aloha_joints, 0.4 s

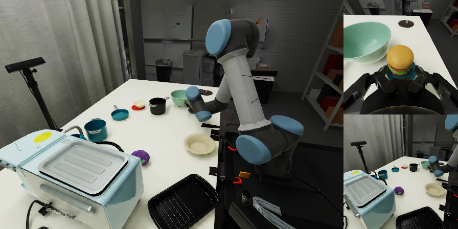R joints -227 -54 128 -200 -120 33, 395 -405 35, -1 -72 -70, -100 1 1, 85. Camera 298 660 608, 21 -83 -51, -97 -24 0
[-3.958, -0.946, 2.233, -3.492, -2.093, 0.583, 1.00]

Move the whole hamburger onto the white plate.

[-3.992, -0.888, 2.189, -3.527, -2.071, 0.552, 1.00]
